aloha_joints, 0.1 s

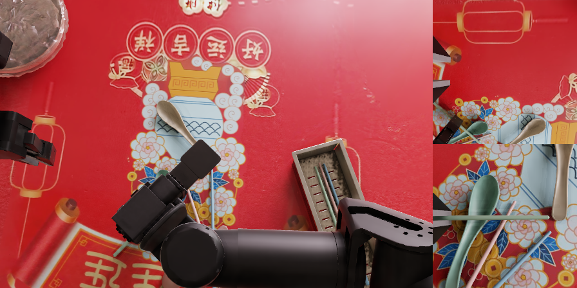R joints -38 -4 92 -94 -125 -41 -80, 260 135 26, 9 11 -99, -62 -77 -15, 5. L joints -52 80 -65 -108 143 59 48, 319 302 162, 0 -25 -97, 0 -97 25, 21. Camera 151 17 851, 29 2 -96, 7 -100 0
[-0.906, 1.391, -1.131, -1.877, 2.501, 1.034, 0.838, 0.20, -0.671, -0.063, 1.601, -1.641, -2.181, -0.719, -1.402, 0.05]

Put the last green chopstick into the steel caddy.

[-0.906, 1.391, -1.131, -1.877, 2.501, 1.034, 0.838, 0.21, -0.708, -0.100, 1.595, -1.774, -2.145, -0.767, -1.502, 0.00]
